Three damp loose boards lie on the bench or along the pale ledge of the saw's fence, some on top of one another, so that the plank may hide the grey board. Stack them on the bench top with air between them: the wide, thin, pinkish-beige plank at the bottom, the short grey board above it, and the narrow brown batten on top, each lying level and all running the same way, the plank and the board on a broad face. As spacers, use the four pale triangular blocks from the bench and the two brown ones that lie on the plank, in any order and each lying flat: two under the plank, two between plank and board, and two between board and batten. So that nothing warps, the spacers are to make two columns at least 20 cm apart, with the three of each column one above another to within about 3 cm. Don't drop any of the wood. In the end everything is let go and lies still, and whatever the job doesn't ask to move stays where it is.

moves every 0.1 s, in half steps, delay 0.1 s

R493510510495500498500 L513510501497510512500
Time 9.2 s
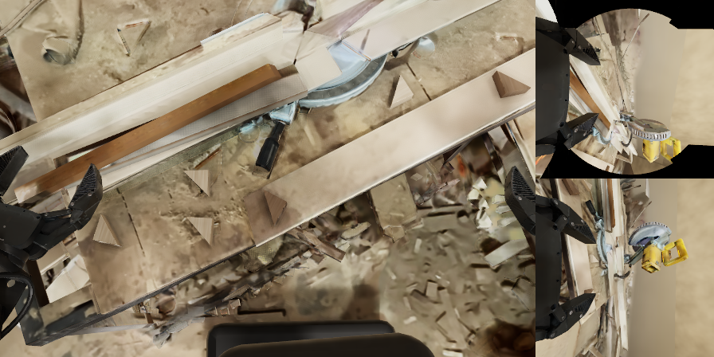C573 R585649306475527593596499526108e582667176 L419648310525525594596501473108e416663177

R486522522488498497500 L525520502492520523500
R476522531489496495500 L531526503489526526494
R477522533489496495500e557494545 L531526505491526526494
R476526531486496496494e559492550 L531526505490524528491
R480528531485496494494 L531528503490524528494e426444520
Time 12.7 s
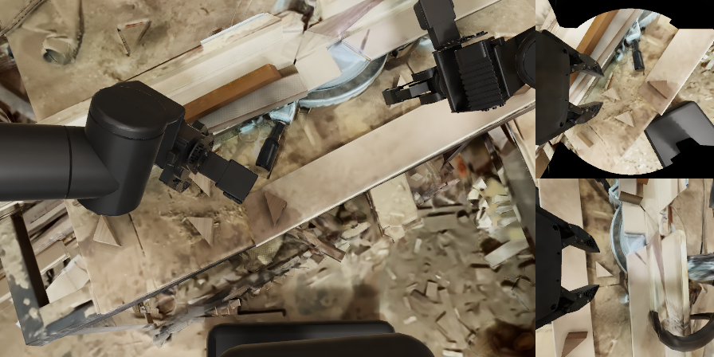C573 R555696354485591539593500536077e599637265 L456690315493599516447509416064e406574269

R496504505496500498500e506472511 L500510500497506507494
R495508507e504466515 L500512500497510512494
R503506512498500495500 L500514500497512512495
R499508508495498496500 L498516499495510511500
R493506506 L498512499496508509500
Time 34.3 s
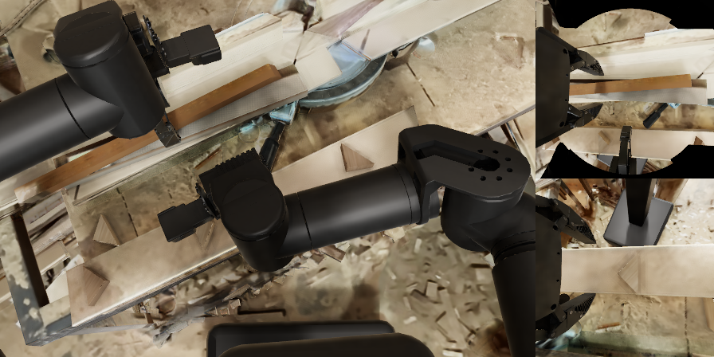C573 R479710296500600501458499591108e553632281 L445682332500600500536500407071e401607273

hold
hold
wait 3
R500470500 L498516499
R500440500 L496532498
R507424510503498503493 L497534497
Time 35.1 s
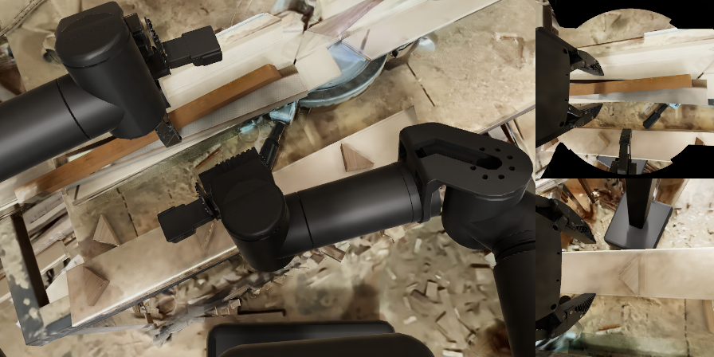C573 R479707294501600499458501591108e554630282 L445684332499600500536500407071e401608273

R518424514504498502493 L498528499
R523434517502500501494 L497520501
R533446515502498501491 L497522501
R551458509502498501493 L499524502
R559468504502498501491 L500518500500498500466
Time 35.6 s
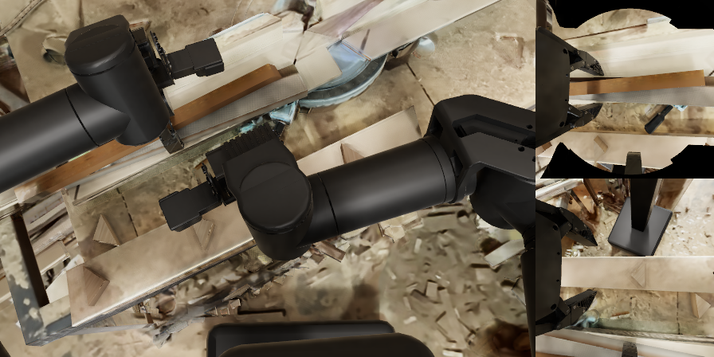C573 R486692296500600500456500590099e561620284 L444691332499600500536500407071e401611273

R561476501502498501493 L500506500500498500466
R564482500502498501491 L499500502500500500473e501486503
R564482498500498500494 L501500498498500499481e501484503
R564484498500498500491 L500500500498500499481
R564484500502498501493 L500500500500500500481
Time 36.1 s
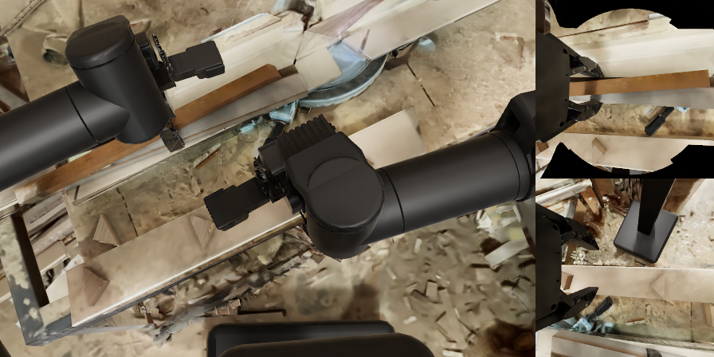C573 R502687296500600500455500589086e578616283 L444692332500600500537500407057e402611273

R564484498502500501490
R564484498500500500493
R564484498500498500490 L501496498
R565484500502498501493e569472467 L501494498
R566484499502498501490e569472463 L500488500
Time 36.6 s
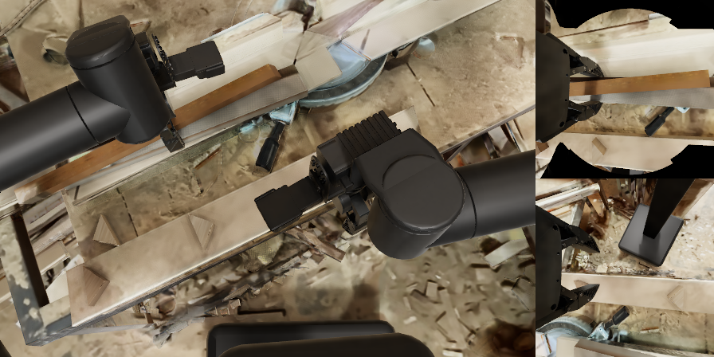C573 R518683295500600500454500589074e594612277 L444692332499600500537500407057e402611273

R565482500502498501493 L499482502e499476502
R539490500 L500484504e499476502
R535492500500500500493 L498480510
R536492498500500500494 L499482508
R539490500 L499482506
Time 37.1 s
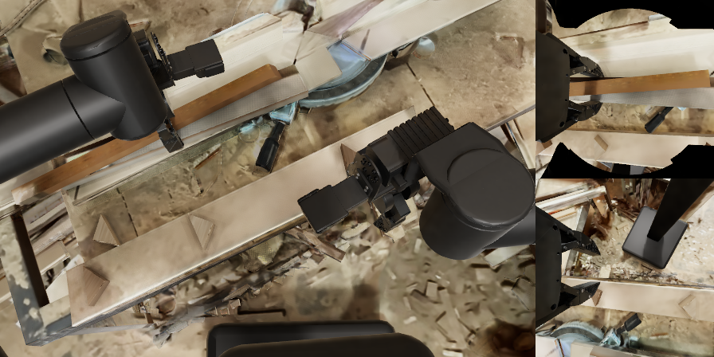C573 R530681294500600500452500588063e607608269 L444690331500600499537499407057e402608273

R524494500 L500486504
R519494502503498499495 L500486504
R518494499502498501495 L500486504
R518496499 L500484504e500476500
R515496500 L498486504e502476501
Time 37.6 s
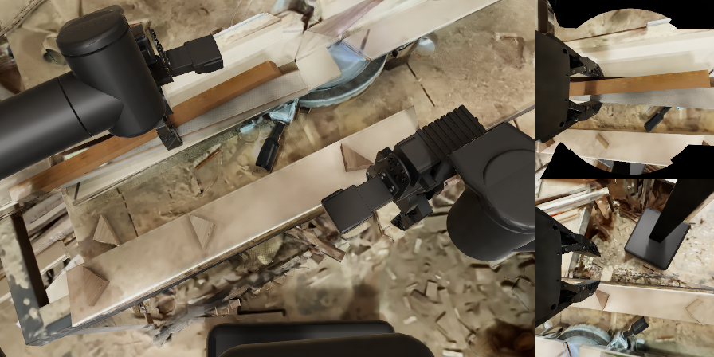C573 R537679294500600500452500588057e613607263 L445688331500600498537499407057e402606273

R513496501e509486491 L498484510
R513496501e509486491 L499486508
R514496502 L499488506
R511498500 L500488504
R504498502 L500490504
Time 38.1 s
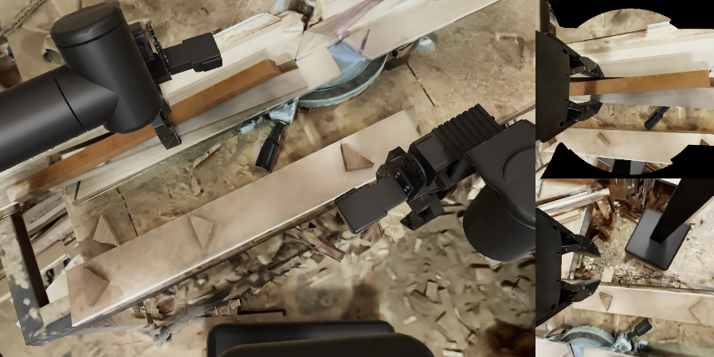C573 R540679294499600500452499588056e616605260 L444686331500600499537499407057e402603274

L500492504
L500494504
L500494504
L500496504
hold
hold
